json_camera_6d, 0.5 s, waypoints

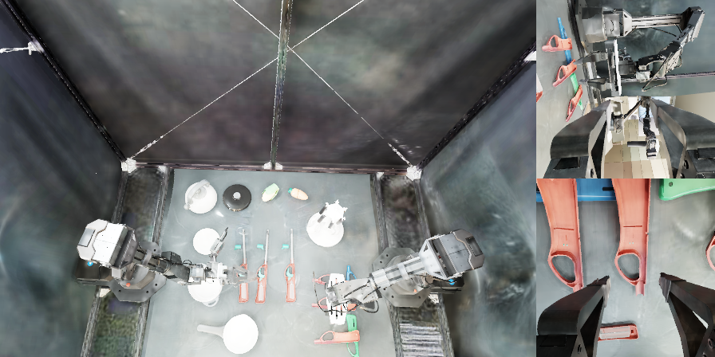R 209 416 1147, 2 44 90, -8 90 -44, 46. L -45 305 1056, 100 2 2, 3 -41 -91, 37. Camera 1264, 3 -42 -91
{"right": {"position": [0.209, 0.416, 1.147], "rotation": [0.997, 0.061, -0.056, -0.080, 0.896, -0.437], "gripper": 0.046}, "left": {"position": [-0.045, 0.305, 1.056], "rotation": [0.009, -0.912, 0.411, 0.025, -0.410, -0.912], "gripper": 0.037}}

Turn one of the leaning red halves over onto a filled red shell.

{"right": {"position": [0.210, 0.429, 1.178], "rotation": [0.996, 0.060, -0.062, -0.081, 0.898, -0.433], "gripper": 0.047}, "left": {"position": [-0.045, 0.305, 1.056], "rotation": [0.006, -0.911, 0.413, 0.021, -0.413, -0.911], "gripper": 0.038}}
